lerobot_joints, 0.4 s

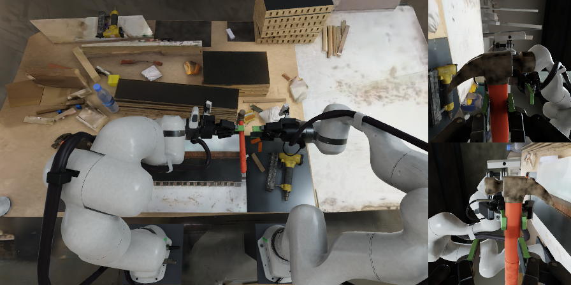R joints 86 -37 -104 -143 53 108 -49, 414 -151 269, 0 100 1, 0 1 -100, 57. L joints -8 13 -9 -138 -103 104 64, 432 -102 244, 1 -100 -6, 1 -6 100, 28. Camera 53 12 1137, 34 -1 -94, 0 -100 1
{"right_j1.pos": 85.6, "right_j2.pos": -36.5, "right_j3.pos": -104.4, "right_j4.pos": -143.3, "right_j5.pos": 53.3, "right_j6.pos": 108.0, "right_j7.pos": -48.8, "right_grip.pos": 63, "left_j1.pos": -8.3, "left_j2.pos": 13.2, "left_j3.pos": -9.0, "left_j4.pos": -138.5, "left_j5.pos": -103.3, "left_j6.pos": 103.6, "left_j7.pos": 64.1, "left_grip.pos": 30}

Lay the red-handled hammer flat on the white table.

{"right_j1.pos": 85.6, "right_j2.pos": -36.5, "right_j3.pos": -104.4, "right_j4.pos": -143.3, "right_j5.pos": 53.3, "right_j6.pos": 108.0, "right_j7.pos": -48.8, "right_grip.pos": 64, "left_j1.pos": -7.9, "left_j2.pos": 14.2, "left_j3.pos": -9.0, "left_j4.pos": -135.4, "left_j5.pos": -103.3, "left_j6.pos": 100.4, "left_j7.pos": 62.7, "left_grip.pos": 0}
